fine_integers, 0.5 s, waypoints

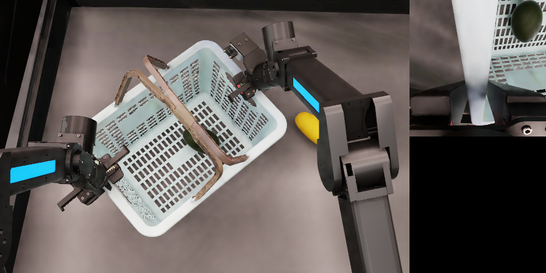R 560 -115 173, 29 38 -88, -58 80 16, 21. L 336 193 177, 6 -12 -99, -59 79 -13, 23. Camera 147 -4 1019, 32 -2 -95, -6 -100 0
56049,-11460,17300,-7838,25870,4049,2121,33606,19323,17709,-9811,29598,-2023,2269

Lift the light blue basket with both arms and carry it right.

55587,-13564,24200,-7818,25927,3955,0,33166,17472,24845,-9807,29600,-1864,0
